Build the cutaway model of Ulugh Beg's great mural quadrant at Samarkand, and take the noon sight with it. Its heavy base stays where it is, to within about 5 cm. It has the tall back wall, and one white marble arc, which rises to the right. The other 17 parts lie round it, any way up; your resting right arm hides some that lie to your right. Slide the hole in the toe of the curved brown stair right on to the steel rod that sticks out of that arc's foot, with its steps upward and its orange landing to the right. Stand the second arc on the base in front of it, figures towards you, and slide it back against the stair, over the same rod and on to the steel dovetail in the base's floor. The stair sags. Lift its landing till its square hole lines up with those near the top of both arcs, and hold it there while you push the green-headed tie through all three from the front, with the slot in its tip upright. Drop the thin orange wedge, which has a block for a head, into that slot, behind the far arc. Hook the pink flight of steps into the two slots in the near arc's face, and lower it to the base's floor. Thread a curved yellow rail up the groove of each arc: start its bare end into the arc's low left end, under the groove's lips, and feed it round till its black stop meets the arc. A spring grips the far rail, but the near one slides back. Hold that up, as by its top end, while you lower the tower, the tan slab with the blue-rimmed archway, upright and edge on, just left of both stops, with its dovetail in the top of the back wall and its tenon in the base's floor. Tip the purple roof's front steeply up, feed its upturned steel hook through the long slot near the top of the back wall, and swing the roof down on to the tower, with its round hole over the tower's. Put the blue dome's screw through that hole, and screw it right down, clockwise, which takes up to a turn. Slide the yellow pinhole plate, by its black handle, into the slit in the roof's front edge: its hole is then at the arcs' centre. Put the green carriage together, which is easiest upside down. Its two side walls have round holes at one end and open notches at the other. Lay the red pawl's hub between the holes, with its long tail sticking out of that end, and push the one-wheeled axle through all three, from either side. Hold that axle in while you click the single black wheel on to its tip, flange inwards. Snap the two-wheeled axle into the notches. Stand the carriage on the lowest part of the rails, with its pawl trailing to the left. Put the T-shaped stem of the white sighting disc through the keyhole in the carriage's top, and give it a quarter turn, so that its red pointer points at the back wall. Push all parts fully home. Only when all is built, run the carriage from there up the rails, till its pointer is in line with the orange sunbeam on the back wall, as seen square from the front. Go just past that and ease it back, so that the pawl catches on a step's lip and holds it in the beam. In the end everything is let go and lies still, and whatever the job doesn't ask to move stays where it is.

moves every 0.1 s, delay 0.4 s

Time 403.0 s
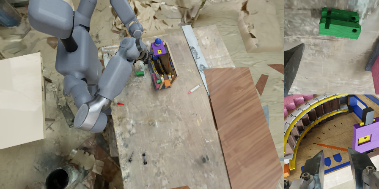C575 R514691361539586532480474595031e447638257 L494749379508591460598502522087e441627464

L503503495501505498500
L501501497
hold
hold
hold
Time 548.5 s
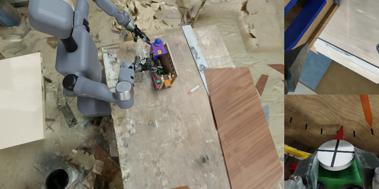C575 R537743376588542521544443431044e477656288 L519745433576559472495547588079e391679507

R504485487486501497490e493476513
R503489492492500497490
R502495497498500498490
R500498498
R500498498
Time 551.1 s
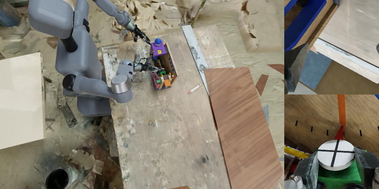C575 R539738370591541512540427444044e475647293 L519745433576559472495547588079e391679507

hold
hold
R500501500500500501519
R500501500500500501519
R500501500500499501517
R500500501500499500507
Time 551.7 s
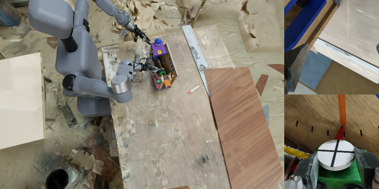C575 R539738370591541512540427444044e475647292 L519745433576559472495547588079e391679507

hold
hold
hold
hold
hold
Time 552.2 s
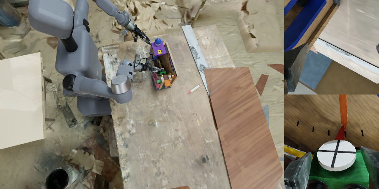C575 R539738370590541512541428444062e475647292 L519745433576559472495547588079e391679507

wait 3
R489495498
R479490497
R473491496503500501500
R472495495505500501500
R474500493505500501500e495493496
R478501495505500501500e496491500
R483501495503500501500
R490501497
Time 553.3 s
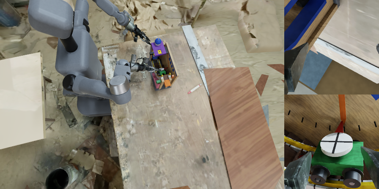C575 R530736368590541513541430442062e474645290 L519745433576559472495547588079e391679507

R492501496502500501500
R492500496503500501500e496491503
R492500496e496489507
R493500498501500500500
R493500498
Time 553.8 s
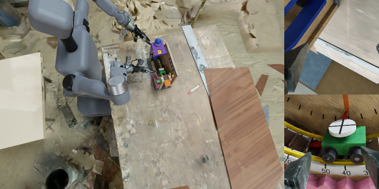C575 R522736367589542516542434438062e473643290 L519745433576559472495547588079e391679507

R492501498502500500500
R492502498e497492506
R495502497e497491506
hold
hold
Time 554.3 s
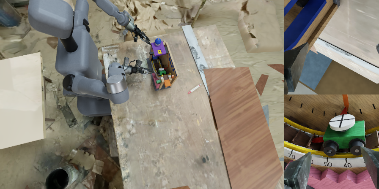C575 R518736366589542518543436436062e472641291 L519745433576559472495547588079e391679507

hold
hold
hold
hold
hold
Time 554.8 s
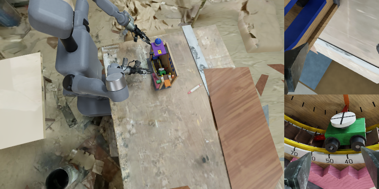C575 R517736365589542518542437435062e472640292 L519745433576559472495547588079e391679507

hold
hold
hold
hold
hold
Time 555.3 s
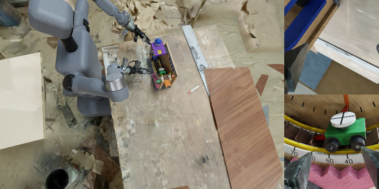C575 R517736365589542518543437435062e472640292 L519745433576559472495547588079e391679507

hold
hold
hold
hold
hold
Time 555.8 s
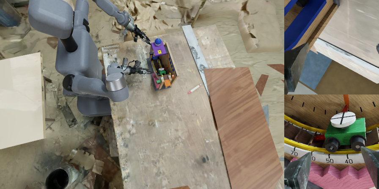C575 R517736365589542518543437435062e471640292 L519745433576559472495547588079e391679507

done
